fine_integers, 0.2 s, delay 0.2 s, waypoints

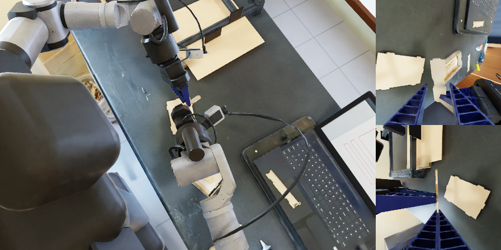R 333 60 130, 34 67 -66, 0 -71 -71, 2. L 362 76 130, 0 -71 -70, 0 -70 71, 40. Camera 159 -212 1043, 17 24 -96, 81 -59 0
33281,6029,13040,-23264,1699,-4064,250,36173,7609,13043,23521,-49,-6,3998

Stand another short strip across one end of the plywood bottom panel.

32881,5873,12676,-23801,2014,-4094,0,35855,11628,15212,23583,82,36,3482
